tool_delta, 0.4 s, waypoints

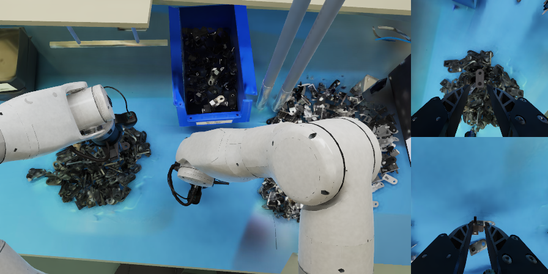R -6 930 162, 1 100 0, -96 1 28, 21. L -245 867 246, 0 100 0, 36 1 -93, 34. Camera 974, 0 96 29, 100 0 0

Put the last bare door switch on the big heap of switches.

R488467460499500547490 L500500500500500500501
